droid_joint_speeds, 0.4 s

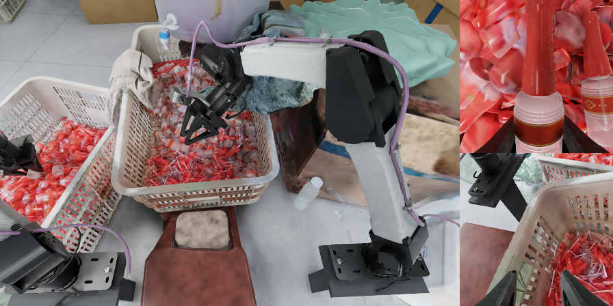R joints 40 133 110 -59 -57 -59, 272 87 475, -48 69 -54, 88 37 -31, 33. L joints 42 144 92 -40 3 22, 319 606 244, 1 -6 -100, 36 -93 6, 30. Camera -77 13 912, 56 -5 -82, -4 -100 3

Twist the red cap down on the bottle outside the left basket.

[0.00, 0.00, 0.00, 0.00, 0.00, 0.00, 0.62, 0.01, 0.05, 0.00, 0.05, 0.02, 0.00, 1.00]
